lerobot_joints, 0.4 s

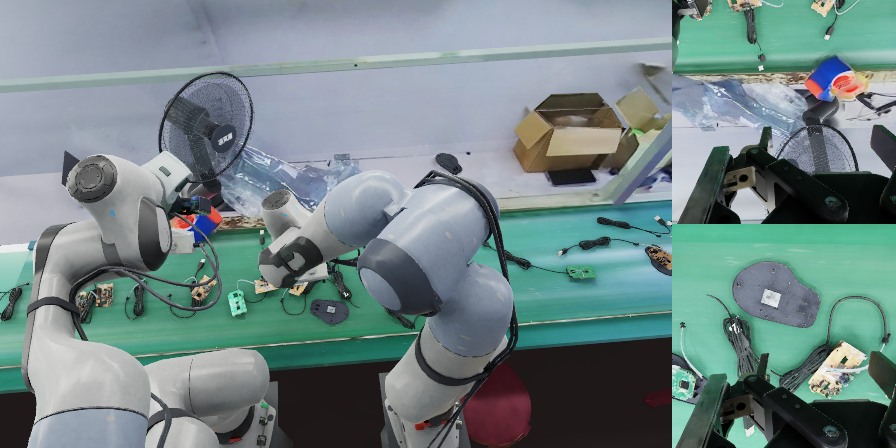R joints 29 5 11 -144 -3 140 39, 317 40 82, -12 -12 -98, -7 99 -11, 88. L joints 4 -62 6 -158 2 125 9, 352 288 404, 47 1 -88, 1 100 1, 88. Camera -194 -30 1113, 56 -2 -82, -7 -100 -3
{"right_j1.pos": 28.8, "right_j2.pos": 4.7, "right_j3.pos": 11.3, "right_j4.pos": -144.4, "right_j5.pos": -3.1, "right_j6.pos": 139.5, "right_j7.pos": 39.5, "right_grip.pos": 100, "left_j1.pos": 3.9, "left_j2.pos": -61.9, "left_j3.pos": 6.3, "left_j4.pos": -158.2, "left_j5.pos": 1.8, "left_j6.pos": 125.5, "left_j7.pos": 8.6, "left_grip.pos": 100}

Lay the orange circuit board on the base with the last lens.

{"right_j1.pos": 27.2, "right_j2.pos": 15.5, "right_j3.pos": 13.8, "right_j4.pos": -130.8, "right_j5.pos": -8.1, "right_j6.pos": 130.2, "right_j7.pos": 3.4, "right_grip.pos": 100, "left_j1.pos": 3.9, "left_j2.pos": -61.9, "left_j3.pos": 6.3, "left_j4.pos": -158.2, "left_j5.pos": 1.8, "left_j6.pos": 125.5, "left_j7.pos": 8.6, "left_grip.pos": 100}
